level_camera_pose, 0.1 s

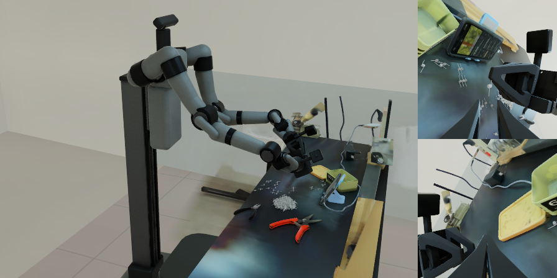R 399 714 1714, 65 13 75, 35 82 -45, 0. L 382 714 1771, 27 24 -93, -51 -79 -35, 17. Base. Camera 816, 0 34 94, 100 0 0
R600678679565513575535582455000 L595678693527524407449421465017 B500500500

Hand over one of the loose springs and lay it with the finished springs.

R600678678566513574536581454000 L595678693527524407449421465018
